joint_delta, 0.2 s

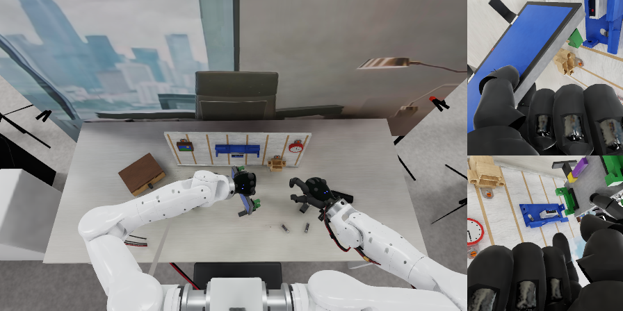R joints -52 7 10 -124 -8 -12 -35, 358 -206 279, 5 85 -52, -99 -2 -14, 23, tips -17 -132 192, -8 -160 191, -19 -118 105, -9 -115 98, 5 -116 88. L joints 29 -50 -13 -113 64 -31 -28, 394 -32 219, 15 10 -98, 38 -92 -4, 12, tips -12 145 196, -9 160 188, -13 122 113, 1 121 103, 13 122 90. Camera 22 -5 1233, 45 1 -89, -2 -100 -2

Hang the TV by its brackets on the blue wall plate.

R500500500500500500500502t501499500 L512489489466471585395488t500500500r500500500l500500500
